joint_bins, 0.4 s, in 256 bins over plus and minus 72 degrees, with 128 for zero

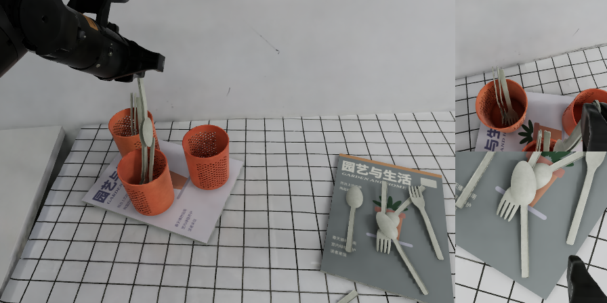R joints -18 70 -42 13 50 -35, 246 -324 131, 31 8 -95, 22 -98 -1, 23. L joints -19 91 -90 1 48 -3, 430 170 300, 69 -18 -70, -26 -97 0, 2. Camera 2 24 580, 67 3 -74, 0 -100 -4

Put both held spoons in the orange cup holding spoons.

159 146 129 108 128 169 69 127 124 150 131 110 125 0
